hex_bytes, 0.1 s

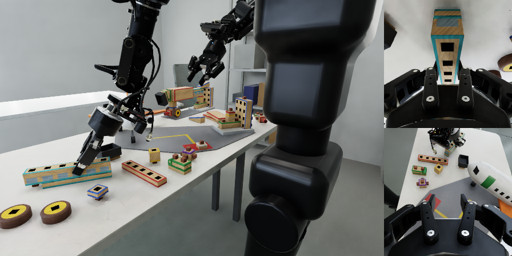R 13 63 779, -52 72 -46, -78 -18 60, 50. L -293 259 497, -53 82 -20, 36 0 -93, 33. Camera 296, 0 29 96, 100 0 0

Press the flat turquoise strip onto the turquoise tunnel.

8008008008008008006957C880D761800800800690
